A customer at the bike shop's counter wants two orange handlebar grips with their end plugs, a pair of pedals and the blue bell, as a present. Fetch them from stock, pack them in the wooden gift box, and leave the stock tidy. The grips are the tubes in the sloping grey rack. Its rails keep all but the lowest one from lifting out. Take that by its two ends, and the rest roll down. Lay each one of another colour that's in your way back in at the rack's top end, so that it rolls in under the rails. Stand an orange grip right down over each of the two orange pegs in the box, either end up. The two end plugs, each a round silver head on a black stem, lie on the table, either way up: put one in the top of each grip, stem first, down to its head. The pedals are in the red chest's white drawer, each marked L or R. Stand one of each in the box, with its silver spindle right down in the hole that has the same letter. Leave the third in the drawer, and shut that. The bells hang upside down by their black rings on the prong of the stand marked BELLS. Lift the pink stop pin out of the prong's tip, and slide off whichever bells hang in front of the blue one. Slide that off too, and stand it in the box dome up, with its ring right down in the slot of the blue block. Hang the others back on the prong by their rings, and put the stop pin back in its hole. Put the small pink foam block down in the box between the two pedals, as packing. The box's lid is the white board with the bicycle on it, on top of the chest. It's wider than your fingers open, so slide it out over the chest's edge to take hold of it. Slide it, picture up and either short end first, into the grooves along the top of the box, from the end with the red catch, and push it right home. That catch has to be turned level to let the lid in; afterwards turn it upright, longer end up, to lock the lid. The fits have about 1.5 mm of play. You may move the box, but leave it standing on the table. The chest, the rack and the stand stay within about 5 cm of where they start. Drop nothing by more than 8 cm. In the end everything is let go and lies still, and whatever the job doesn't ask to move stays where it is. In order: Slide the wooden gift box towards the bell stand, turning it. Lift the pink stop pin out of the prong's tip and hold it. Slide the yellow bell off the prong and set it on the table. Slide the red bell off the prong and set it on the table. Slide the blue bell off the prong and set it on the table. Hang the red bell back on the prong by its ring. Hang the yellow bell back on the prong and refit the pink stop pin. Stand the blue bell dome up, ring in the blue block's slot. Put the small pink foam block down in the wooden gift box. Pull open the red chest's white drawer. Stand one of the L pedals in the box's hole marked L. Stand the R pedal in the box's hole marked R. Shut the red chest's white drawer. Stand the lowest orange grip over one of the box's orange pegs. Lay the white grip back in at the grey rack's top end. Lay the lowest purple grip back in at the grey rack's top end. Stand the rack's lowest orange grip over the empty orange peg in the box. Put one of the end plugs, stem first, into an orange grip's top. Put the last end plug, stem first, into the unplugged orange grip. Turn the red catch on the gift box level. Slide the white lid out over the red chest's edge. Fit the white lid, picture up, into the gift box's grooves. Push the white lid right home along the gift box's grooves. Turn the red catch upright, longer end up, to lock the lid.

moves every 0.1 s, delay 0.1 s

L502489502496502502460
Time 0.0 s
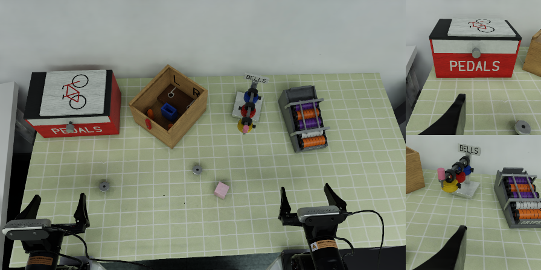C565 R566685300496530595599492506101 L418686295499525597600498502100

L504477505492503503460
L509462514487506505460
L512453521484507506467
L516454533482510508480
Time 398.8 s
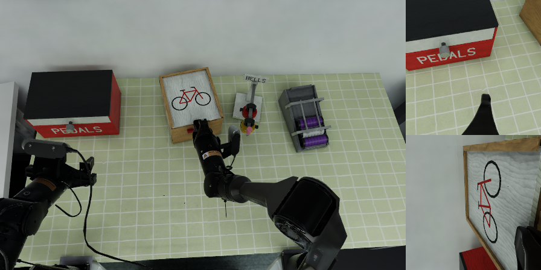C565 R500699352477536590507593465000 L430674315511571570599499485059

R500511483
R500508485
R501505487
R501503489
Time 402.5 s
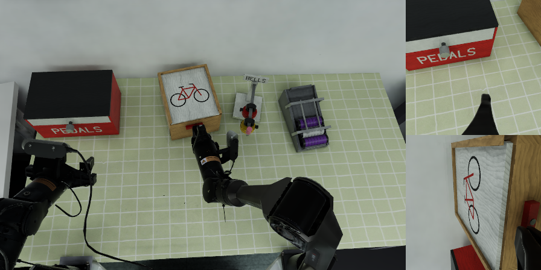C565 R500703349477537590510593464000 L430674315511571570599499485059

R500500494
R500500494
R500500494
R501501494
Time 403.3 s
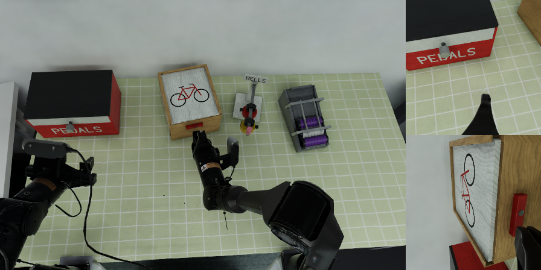C565 R500703345477537590509593464000 L430674315511571570599499485059

hold
R500497512
R501494523
R498494530
R495496532
R493501526499498498500
R494504521498498497500
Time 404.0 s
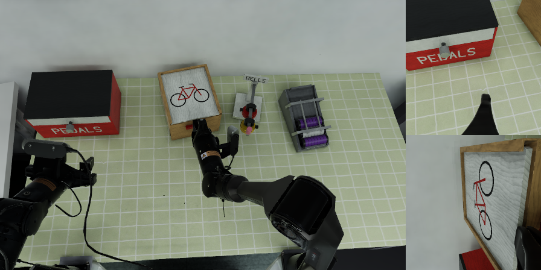C565 R500700352478535591507594465000 L430674315511571570599499485059

R494505516498498497500
R495506516499498498500
R497507513
R498507509
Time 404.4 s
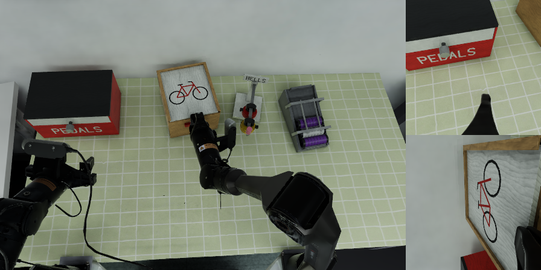C565 R498699357477535591508594466000 L430674315511571570599499485059

R499508507
R499508506
R499508506
R499508506
R500510497
R500511489
R500512487497500499500
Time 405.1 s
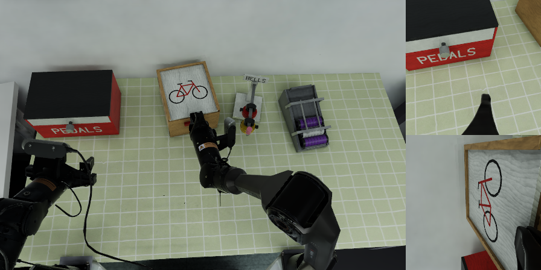C565 R498699357477535591508594466000 L430674315511571570599499485059

R500510485
R500506486
R501504488
R501502490
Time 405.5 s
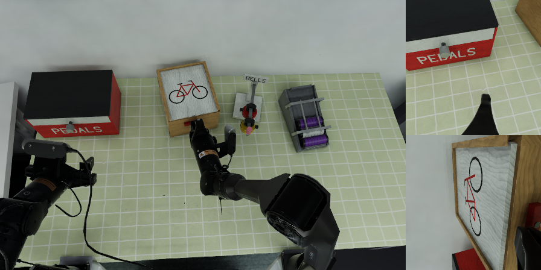C565 R498703353477538590509593463000 L430674315511571570599499485059

R501501491
R500500494
R500500494
R500500493
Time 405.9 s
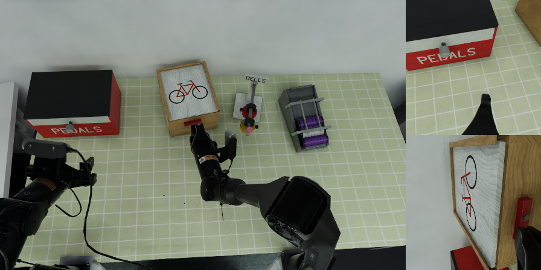C565 R499703350477538590509593463000 L430674315511571570599499485059

R501501493
R501500496
hold
hold
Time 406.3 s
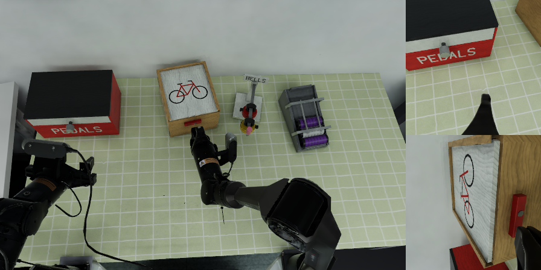C565 R499703348477538590509593464000 L430674315511571570599499485059

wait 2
R494508501499497499500
R488517501497495499500
R481525502496493498500
R477532503494491498500
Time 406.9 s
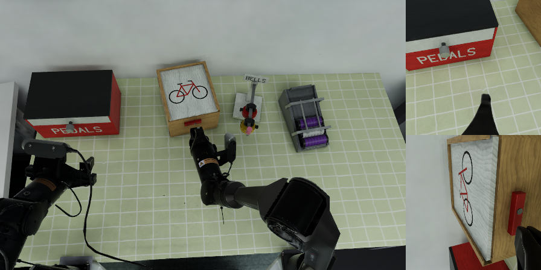C565 R498705348475538589510593463000 L430674315511571570599499485059

R478527507495492498500
R482521511496494499500
R489512515497496499500
R493507517498498499500
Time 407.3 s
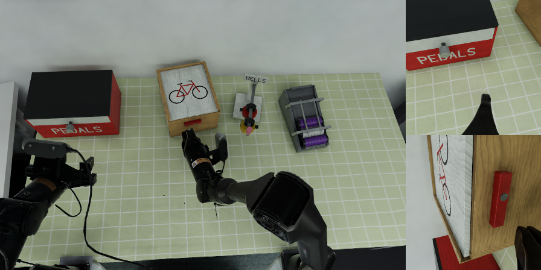C565 R492712349470542586514591461000 L430674315511571570599499485059

R495506515
R496506514
R497506509
R498506505
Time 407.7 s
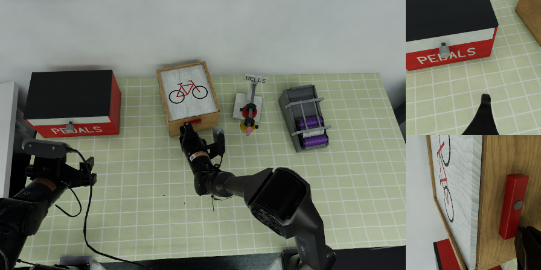C565 R490712353469542585513591460000 L430674315511571570599499485059

R498501503
R498496502
R499491502
R500487503
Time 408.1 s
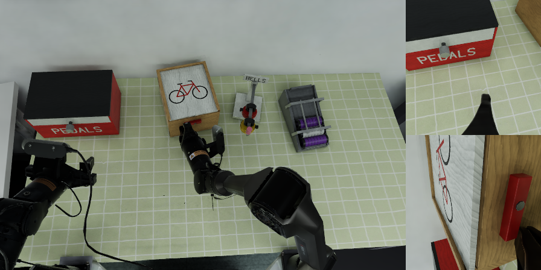C565 R490712354469543585515590460000 L430674315511571570599499485059

R502485503
R504484504
R508485506
R511487506
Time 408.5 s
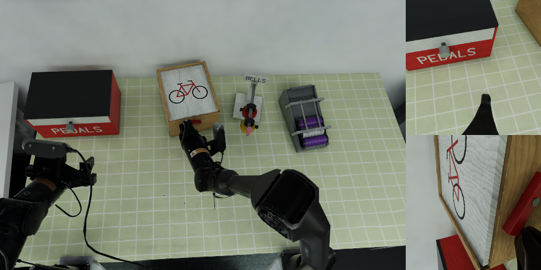C565 R490707353468543584515590459000 L430674315511571570599499485059

R514492506
R515497505
R513500505
R511502504
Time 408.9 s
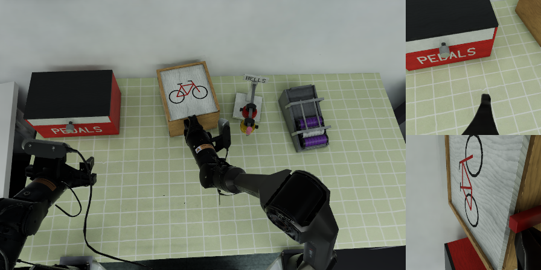C565 R494704355469543585514590460000 L430674315511571570599499485059

R508502503
R508502503
R508502504
R508502504
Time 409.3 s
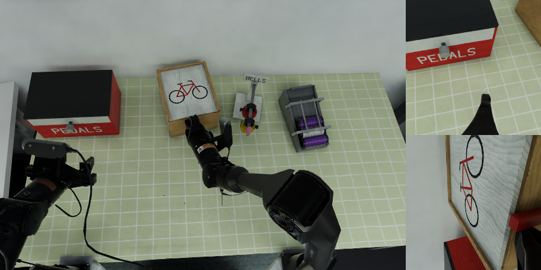C565 R494704355467543584516590460000 L430674315511571570599499485059

R504503501
R500503498
R498501492
R497500488
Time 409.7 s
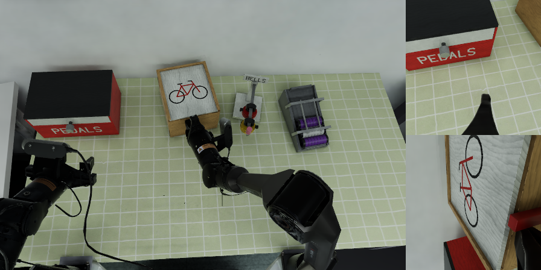C565 R494704355467543584515590460000 L430674315511571570599499485059

R498499490
R499498491
R501497491
R502497491
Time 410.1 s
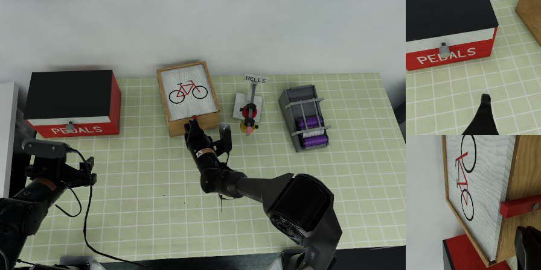C565 R494704352469544584514590459000 L430674315511571570599499485059

R502497491
R502497493
R502497493
R502498492
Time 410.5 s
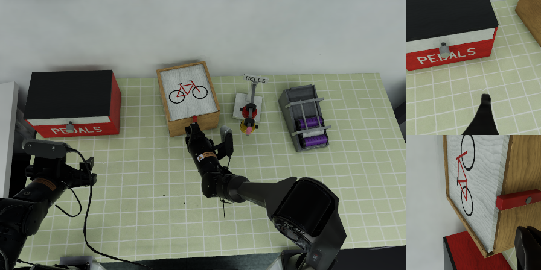C565 R495703349469544584514590459000 L430674315511571570599499485059

R501498494
R500499497
hold
hold
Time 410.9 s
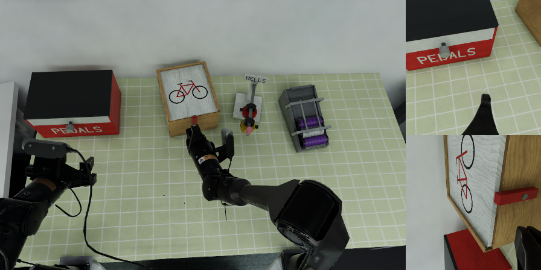C565 R495702347469543585514590459000 L430674315511571570599499485059

hold
R499493498500495496540
R499487497501491494540
R500480494501485490540
R501477492501481487540
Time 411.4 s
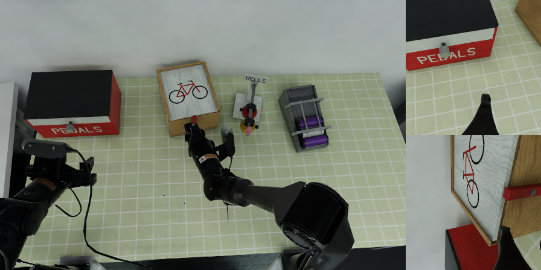C565 R495698346466543584519590461037 L430674315511571570599499485059

R503476489502480485540
R505477487503479484540
R508479485504480482525
R510481485505480482510
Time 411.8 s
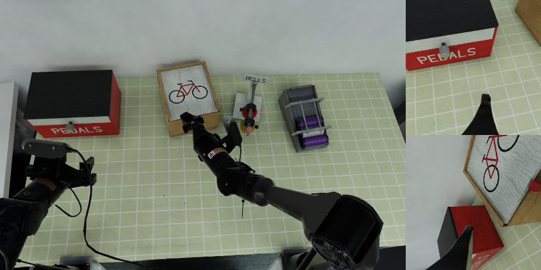C565 R495690343456545578536588469090 L430674315511571570599499485059

R513483484506481481500
R515485483506482481500
R517487481506482480500
R519489481506483480500
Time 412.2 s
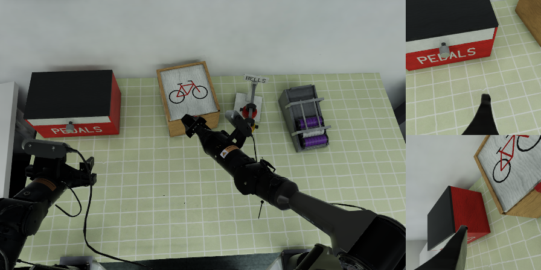C565 R500681338448548571558581488100 L430674315511571570599499485059

R522491481507484479500
R524493481507485478500
R526494480507486478500
R527496480506486477500
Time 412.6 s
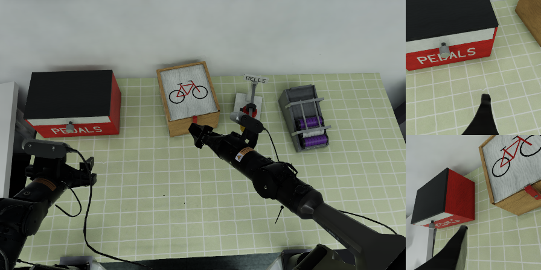C565 R507676332446552566573568507100 L430674315511571570599499485059

R529498480506487477500
R531499480506488476500
R533501479506489476500
R535502480506490476500
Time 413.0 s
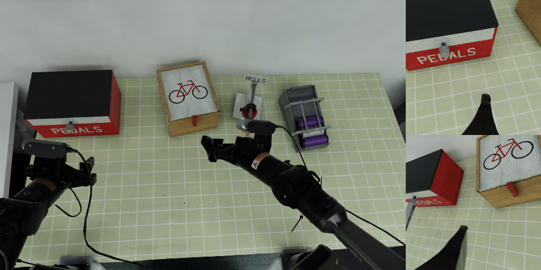C565 R515673326449558564584548524100 L430674315511571570599499485059

R537503480505490476500
R537504480504491476500
R527505485502494482500
R524505488501496485500
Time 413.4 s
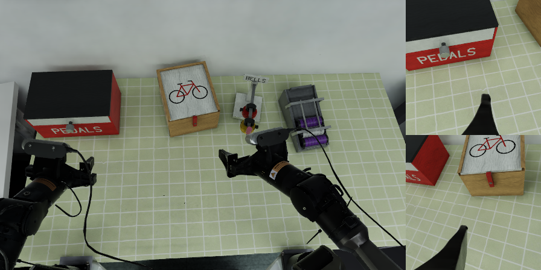C565 R526672320456564563590525537100 L430674315511571570599499485059

R523505490501497486500
R522505490501497487500
R517505492500498490500
R515505493499499491500
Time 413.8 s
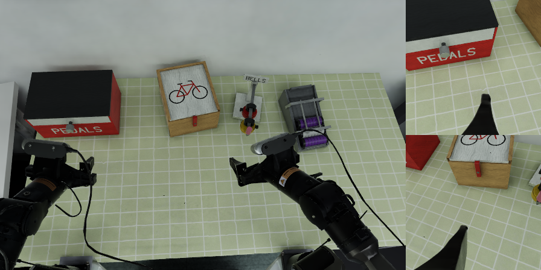C565 R532672317461567564590512542100 L430674315511571570599499485059

R514504494499499492500
R514504495499499493500
R513504495499499493500
R510504496499500494500
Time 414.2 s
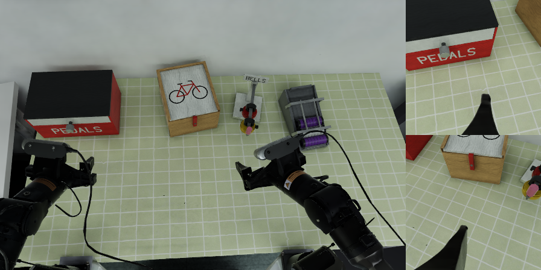C565 R535672315465568564590505544100 L430674315511571570599499485059

R510504495499500495500
R511504495499500495500
R508504496498500496500
R506504497498501497500
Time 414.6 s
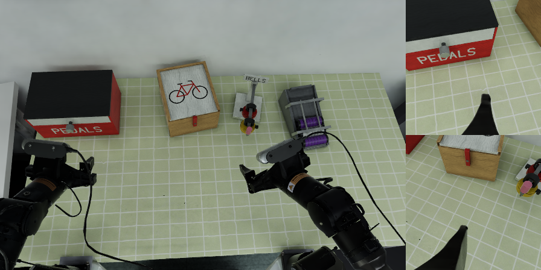C565 R538673314467569564589501545100 L430674315511571570599499485059

R504503499
R503502499
R503503499
R503503499
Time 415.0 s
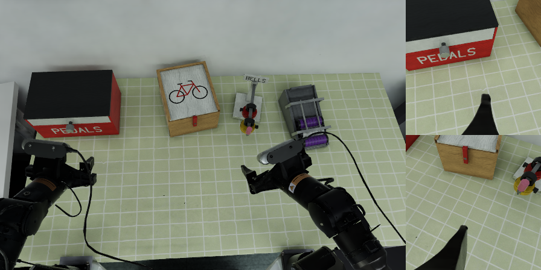C565 R539673314468570564589499545100 L430674315511571570599499485059

R503502499
R502503499
R502503499
R502502499
R502503499
R502503499
R502502499
R503502499
R502502499
R502503499
R502502499
R502502499
R502502499
R502502499
R502502499
R502502499
R502502499
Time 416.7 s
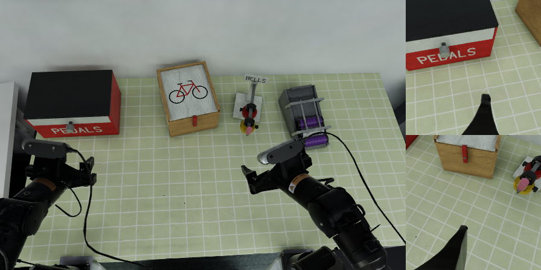C565 R539673314469570564590499545100 L430674315511571570599499485059

hold
hold
hold
hold
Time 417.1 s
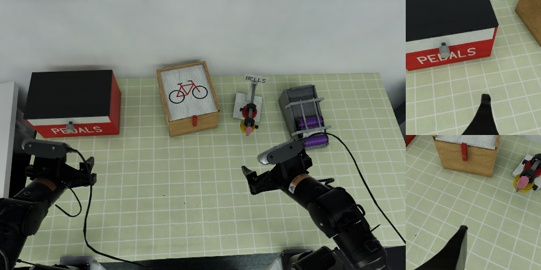C565 R539673314469571564590499544100 L430674315511571570599499485059

hold
hold
hold
hold
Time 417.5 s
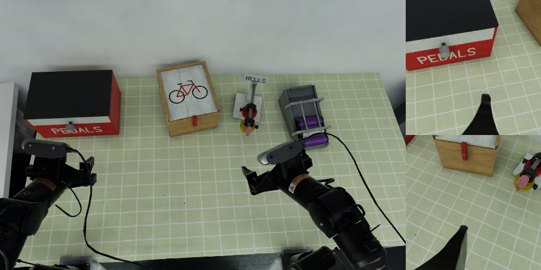C565 R539674314469571563590499544100 L430674315511571570599499485059

hold
hold
hold
hold
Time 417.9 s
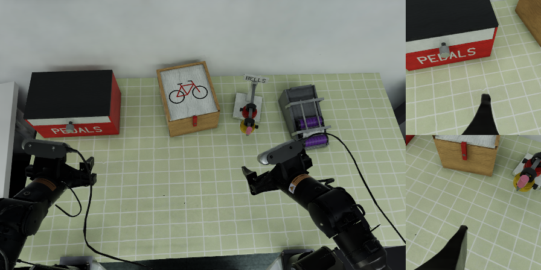C565 R539674314469571563590499544100 L430674315511571570599499485059

hold
hold
hold
hold
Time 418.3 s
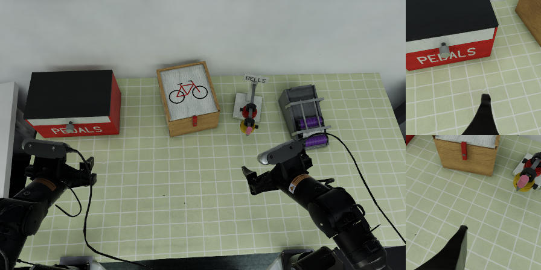C565 R539674314469571563590499544100 L430674315511571570599499485059

done
